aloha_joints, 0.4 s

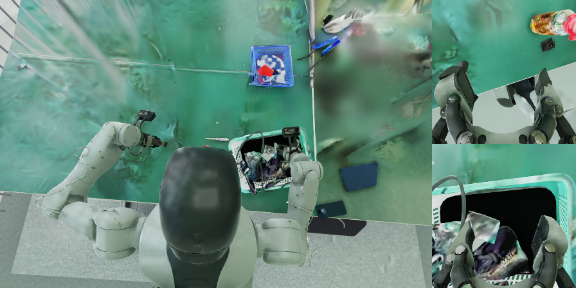R joints -92 -68 110 -125 -55 -9 76, 411 -340 211, 67 14 -73, 16 -99 -5, 84. L joints 58 -32 -69 -121 14 30 -88, 363 233 268, 18 -30 -94, -18 -95 27, 84. Camera 41 -39 1330, 30 1 -95, 6 -100 1
[1.014, -0.557, -1.211, -2.111, 0.245, 0.530, -1.528, 0.69, -1.609, -1.181, 1.920, -2.179, -0.959, -0.154, 1.321, 0.69]

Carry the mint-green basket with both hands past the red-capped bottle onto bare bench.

[0.156, -0.799, -0.370, -1.816, -0.093, 0.925, -1.530, 0.49, -1.677, -1.025, 2.043, -2.098, -0.750, -0.173, 1.361, 0.49]
